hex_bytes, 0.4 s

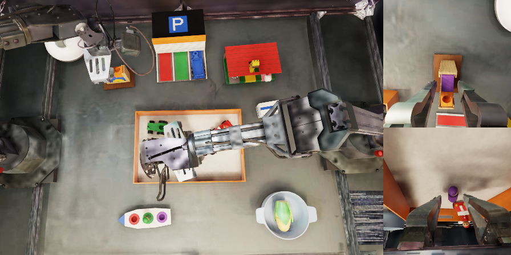R 7 701 94, 47 87 14, -28 0 96, 40. L -252 653 318, 1 100 0, -15 0 99, 33. Camera 725, -2 98 22, 100 2 0

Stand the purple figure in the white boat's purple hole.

8067F87FF7EE8037FBDBC800800800800800800786
